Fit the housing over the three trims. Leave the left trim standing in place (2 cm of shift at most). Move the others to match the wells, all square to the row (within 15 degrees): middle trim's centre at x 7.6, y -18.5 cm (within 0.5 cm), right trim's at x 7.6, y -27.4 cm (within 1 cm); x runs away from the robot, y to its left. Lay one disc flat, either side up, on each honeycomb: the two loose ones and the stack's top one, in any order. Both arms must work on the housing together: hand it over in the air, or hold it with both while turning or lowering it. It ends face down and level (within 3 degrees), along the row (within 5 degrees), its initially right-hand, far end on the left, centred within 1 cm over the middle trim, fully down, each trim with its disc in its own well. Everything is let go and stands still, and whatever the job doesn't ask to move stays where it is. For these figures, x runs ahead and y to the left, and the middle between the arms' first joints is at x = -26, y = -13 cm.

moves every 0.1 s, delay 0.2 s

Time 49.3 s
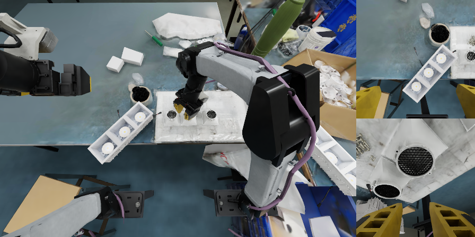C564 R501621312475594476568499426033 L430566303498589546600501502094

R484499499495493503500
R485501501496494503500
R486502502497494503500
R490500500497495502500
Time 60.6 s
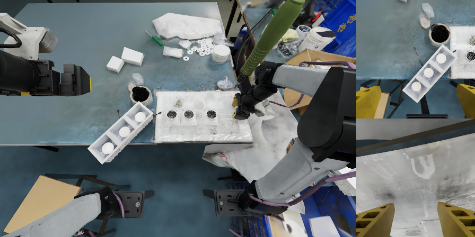C564 R562637325474596507481502402053 L430566303498589546600501502094

R502510494
R502510493
R502510493
R502510493
R502510493
R501510493
R501508495
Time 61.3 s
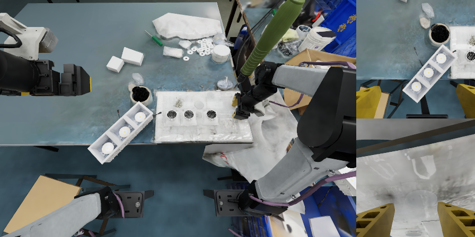C564 R562637325474596507481502402053 L430566303498589546600501502094

R500504498
R500504498
R500504498
R500504498
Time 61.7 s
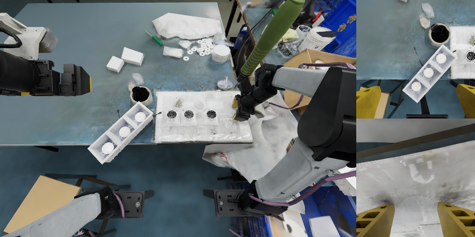C564 R563638324473596506482501402053 L430566303498589546600501502094

R500504498
R500504498
R500504498
R500504498
R500503498
R500503499
R499504498500500499500
R499503499501500499500
R500504498
R500504498
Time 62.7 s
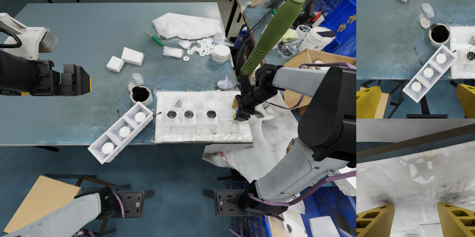C564 R563638324473596506482501402053 L430566303498589546600501502094

R500504498
R500504498
R500504498
R499504498
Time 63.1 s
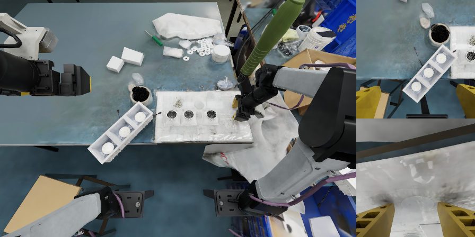C564 R563638324473596507482502402053 L430566303498589546600501502094

R499504498
R500504498
R500504498
R500504498
R499503498
R500503498
R500503498499500499479
R500503498499500499479
R500503499499500499489
R501503500
R501503500
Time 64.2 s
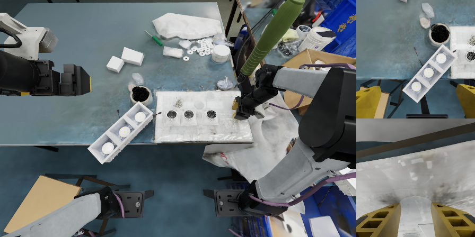C564 R563638324472596506481501402037 L430566303498589546600501502094

R500503500
R500503500500500499506
R501503500
R501503500
R500503500
R500503500
R501503500
R501503500
R500503500
R500498500
R501493500
R501489500
R500485500
R500480500
R501476501
R501477502
R501479504
R500481504
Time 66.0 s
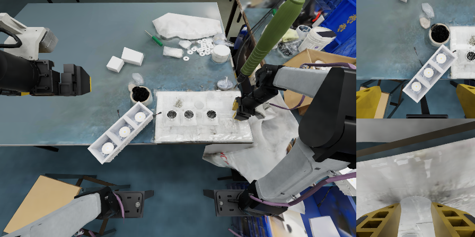C564 R563637323472596504481499402037 L430566303498589546600501502094

R500482504503500499500
R501482505503500499500
R501482506504500499500
R501482506503500499500
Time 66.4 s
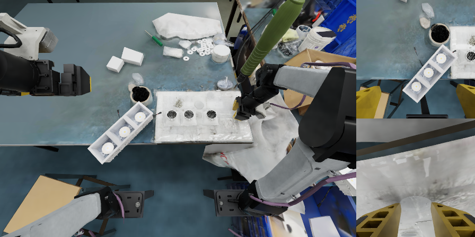C564 R563637322472596503481498402037 L430566303498589546600501502094

R500482506504500499500
R501482506504500499500
R501482506504500499500
R501482506504500499500
R500482506504500499500
R500482506504500499500
R500482506504500499500
R501482506504500499500
R501482506504500499500
R501483505504500499500
R501484505503500499500
R501484505503500499500
R501484505503500499500
R501485504503500499500
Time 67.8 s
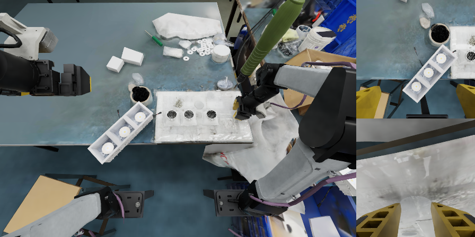C564 R563636323472596503481498402037 L430566303498589546600501502094

R500486504503500499500
R500487504503500499500
R500489503
R501490503
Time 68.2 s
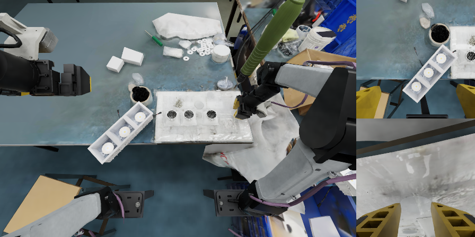C564 R563635323472596504481499402037 L430566303498589546600501502094

R501490503
R501484489
R501479476
R500480475
R500481468
R501484464
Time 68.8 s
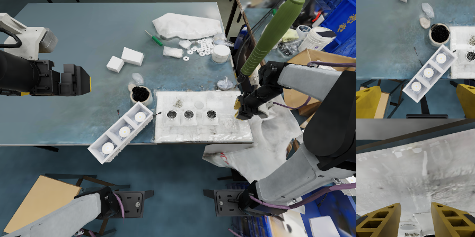C564 R563630319473596506481501402037 L430566303498589546600501502094

R500487461
R497484459499498499500
R493483459499496498500
R491486460498496498500
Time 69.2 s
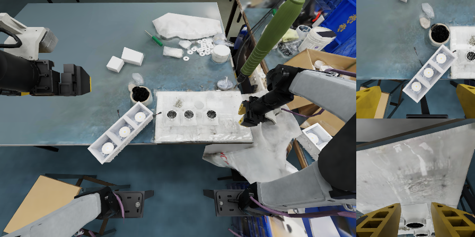C564 R563626310473596507481502402037 L430566303498589546600501502094

R482489465498490495500
R474494471499484492500
R466499479499479489500
R466502486499478488500
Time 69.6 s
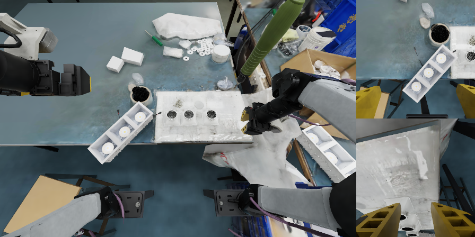C564 R560621300477597507486504401037 L430566303498589546600501502094

R469504492500480487500
R470505494500481487500
R468504498501481488500
R465504503501481489500
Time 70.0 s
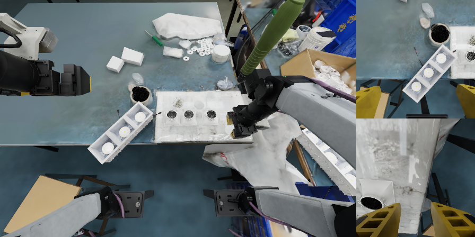C564 R547621295486599502513504401037 L430566303498589546600501502094

R476503506501488491500
R474501513501490494500
R471499516500491497500
R465499518500490498500
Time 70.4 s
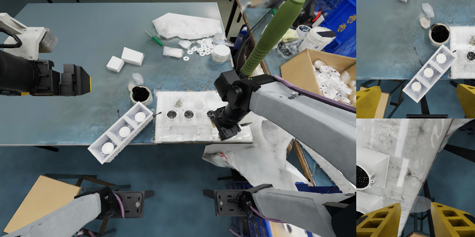C564 R535622294495600500535501406037 L430566303498589546600501502094

R460499517498490501500
R461498516496492503500
R461497518495493505500
R472499511495495504500
